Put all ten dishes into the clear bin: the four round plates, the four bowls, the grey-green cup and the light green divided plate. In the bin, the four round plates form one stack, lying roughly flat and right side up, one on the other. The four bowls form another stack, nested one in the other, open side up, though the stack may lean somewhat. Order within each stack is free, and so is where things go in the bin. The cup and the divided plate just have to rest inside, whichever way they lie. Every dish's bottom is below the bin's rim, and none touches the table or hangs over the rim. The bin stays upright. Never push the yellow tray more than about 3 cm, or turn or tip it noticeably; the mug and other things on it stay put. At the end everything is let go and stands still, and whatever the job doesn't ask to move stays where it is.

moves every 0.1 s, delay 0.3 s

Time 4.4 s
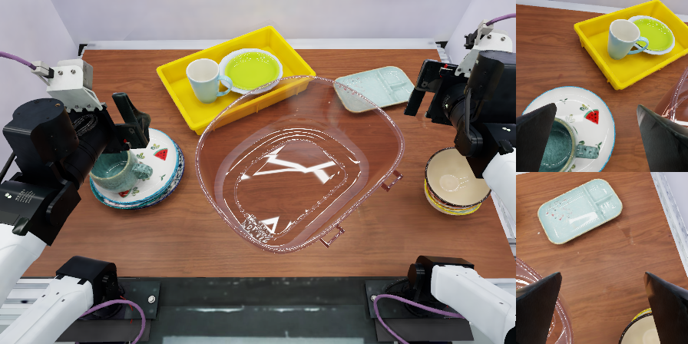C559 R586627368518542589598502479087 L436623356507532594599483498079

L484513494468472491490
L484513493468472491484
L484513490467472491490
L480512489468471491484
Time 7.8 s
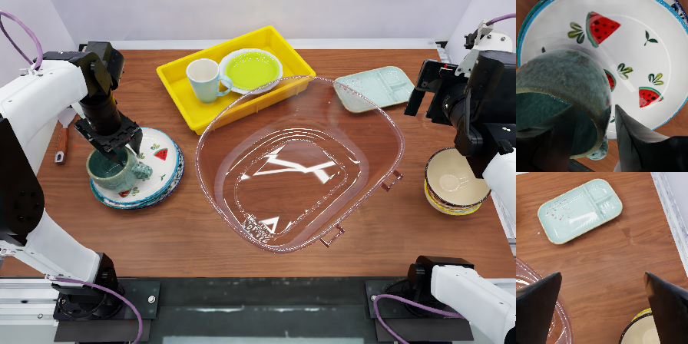C559 R586627368518542589598502479087 L425659355481597512564503577038

L500500505503501501476
L499498501501501501491
L499497501501501501491
L499497501501501501491
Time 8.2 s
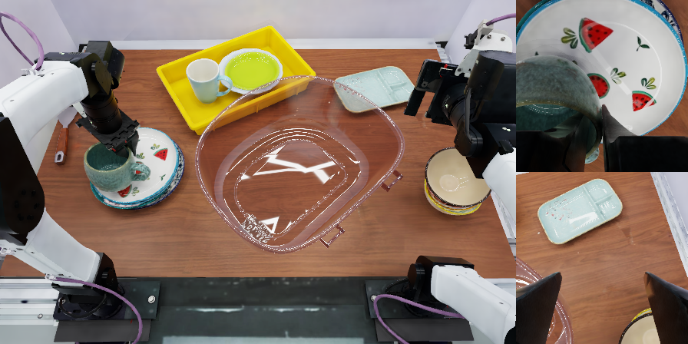C559 R586627368518542589598502479087 L425659356481597514563501578011

L499485500
L499472500
L501457500
L503443501
L506440498
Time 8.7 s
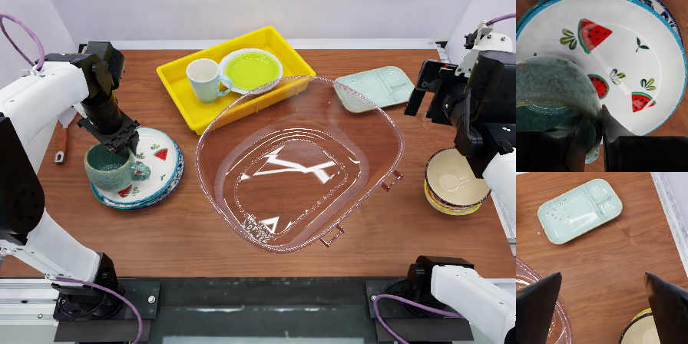C559 R586627368518542589598502479087 L425659357481597514563501578011

L509442492
L507460488497500501491
L503477487496499501491
L499491488495498501491
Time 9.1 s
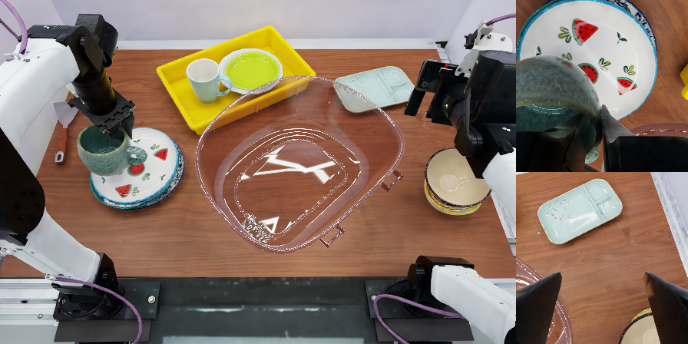C559 R586627368518542589598502479087 L427643360482596519565497576011

L497495491496498501491
L498494495
L498494498
L499494499
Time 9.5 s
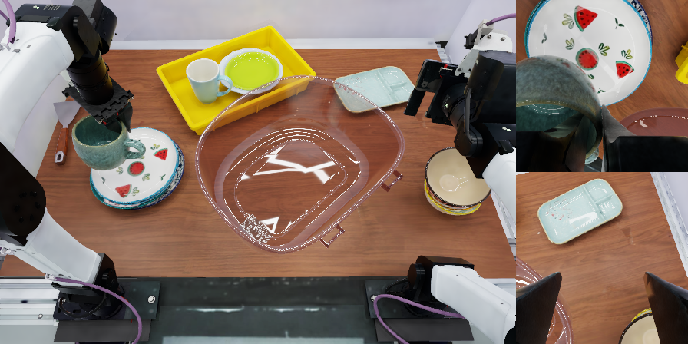C559 R586627368518542589598502479087 L428639358482597516565499576011

L498496500
L498498500
hold
hold
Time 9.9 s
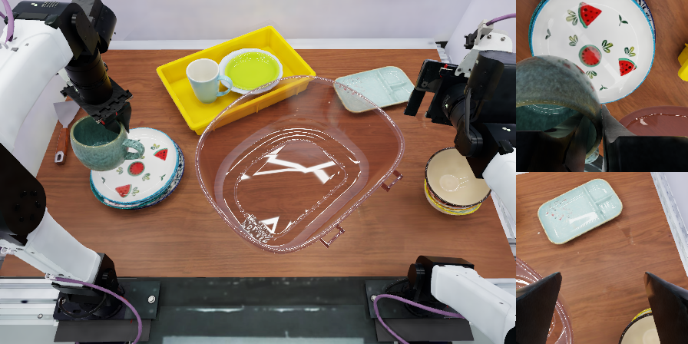C559 R586627368518542589598502479087 L428638357482597516564500577011

hold
hold
L508482499503501500491
L515463498505501500491
